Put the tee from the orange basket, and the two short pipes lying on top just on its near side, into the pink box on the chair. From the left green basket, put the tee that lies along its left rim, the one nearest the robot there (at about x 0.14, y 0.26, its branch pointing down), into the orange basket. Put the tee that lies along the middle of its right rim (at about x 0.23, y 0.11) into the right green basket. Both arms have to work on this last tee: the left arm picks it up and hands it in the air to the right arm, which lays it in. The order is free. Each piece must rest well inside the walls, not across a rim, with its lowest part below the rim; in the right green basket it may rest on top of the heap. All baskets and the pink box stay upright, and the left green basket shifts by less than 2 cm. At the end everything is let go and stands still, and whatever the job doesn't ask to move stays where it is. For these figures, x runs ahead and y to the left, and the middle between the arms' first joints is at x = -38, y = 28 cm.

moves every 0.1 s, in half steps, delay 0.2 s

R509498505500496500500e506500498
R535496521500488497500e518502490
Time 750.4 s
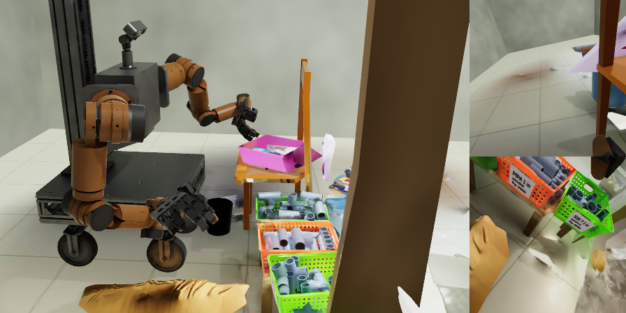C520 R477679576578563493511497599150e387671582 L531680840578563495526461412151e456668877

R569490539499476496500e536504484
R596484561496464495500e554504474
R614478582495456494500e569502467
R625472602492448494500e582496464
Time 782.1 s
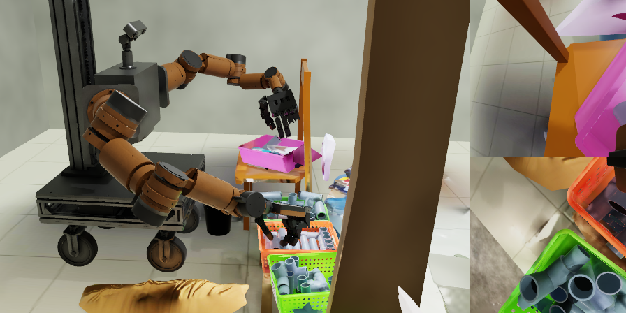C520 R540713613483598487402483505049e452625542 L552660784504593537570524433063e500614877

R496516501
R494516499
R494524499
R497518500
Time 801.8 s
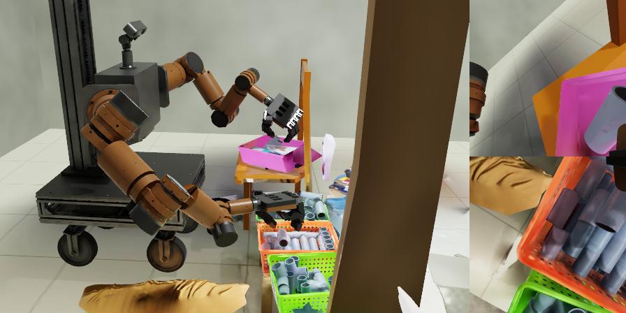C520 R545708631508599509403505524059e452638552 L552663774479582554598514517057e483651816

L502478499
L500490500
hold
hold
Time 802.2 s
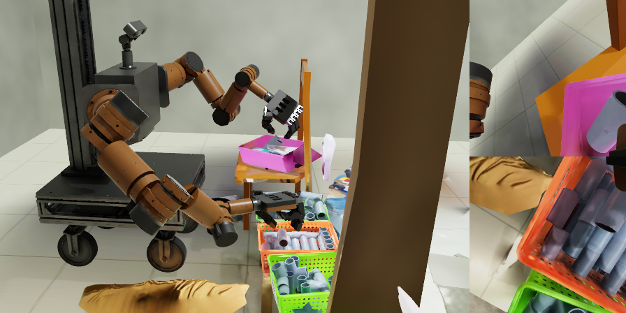C520 R545708631508599509403505524059e452639552 L552659774479582554598514517057e484649814

hold
R502512499
R502524499501498502500
R500524500
R503522500
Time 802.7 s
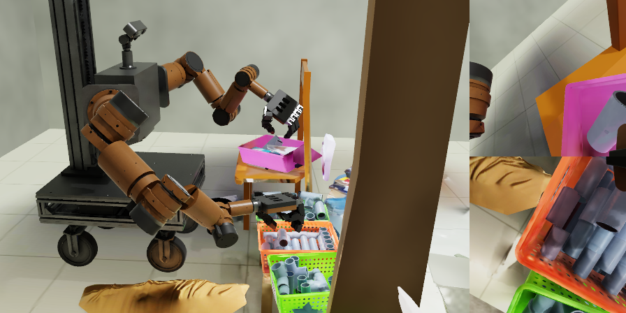C520 R545711630507599509403505523059e452639553 L552659774479582554598514517057e484649814

R503526500
R502528499500498500500
R500524500
R503522500
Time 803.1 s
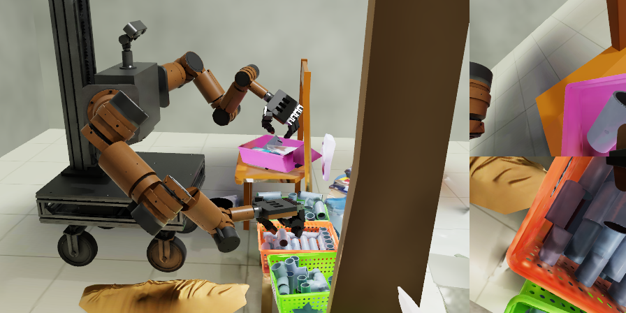C520 R545716630507599510403504523059e453641556 L552659774479582554598514517057e484649814

R501526502
R500524500
R500512500500498500468
R500502500500498500468
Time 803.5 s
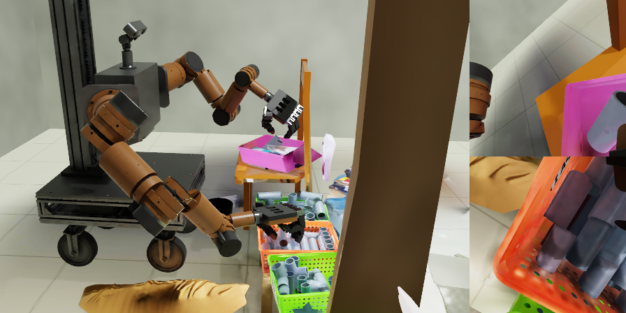C520 R546721630507599510403505522059e454643558 L552659774479582554598514517057e484649814

hold
hold
hold
hold
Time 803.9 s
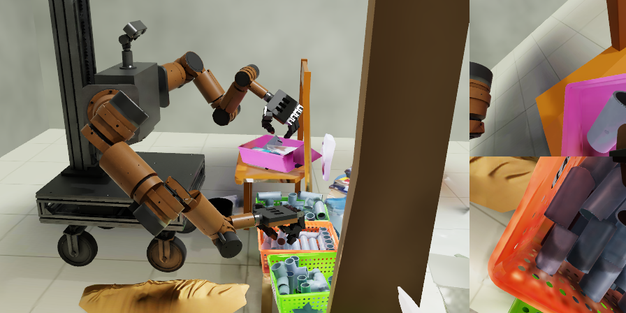C520 R546721630507599510402505522028e454643559 L552659774479582554598514517057e484649814

hold
R500488500
R498476501
R500476500
R499476498
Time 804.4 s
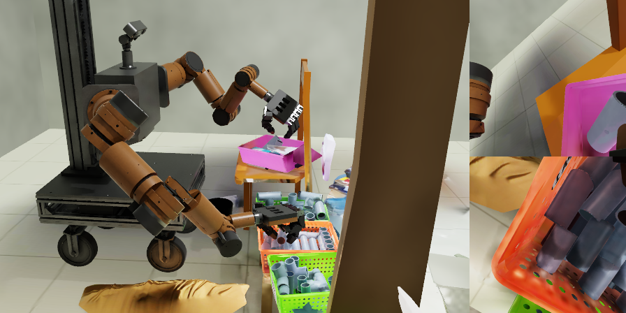C520 R545719631507599509402505521028e454642557 L552659774479582554598514517057e484649814

R499474498
R499472498
R500474500
R500476500
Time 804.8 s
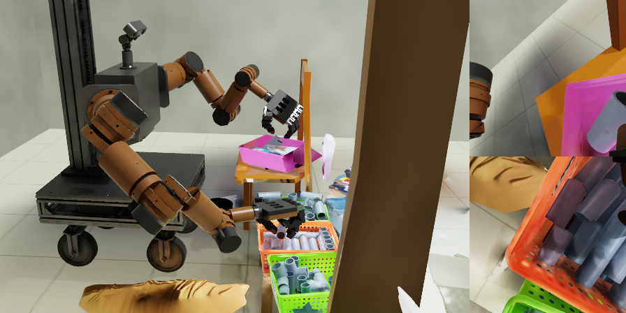C520 R545713630507599509402505521028e453640554 L552659774479582554598514517057e484649814

R497474500
R499476498
R500488500
hold
